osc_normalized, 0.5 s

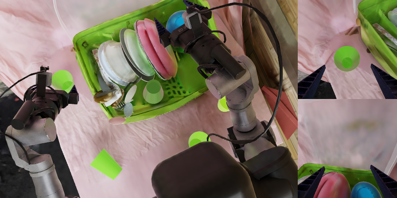R 540 -225 339, 97 14 -22, 14 -99 0, 103. L 547 189 142, 62 -36 -70, -51 -86 0, 103. Camera 134 48 1278, 20 -10 -97, -44 -90 0

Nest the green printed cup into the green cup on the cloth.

[0.000, 0.000, 0.000, 0.000, 0.000, 0.000, -1.00, 0.056, -0.008, -0.045, 0.025, 0.039, -0.134, -1.00]
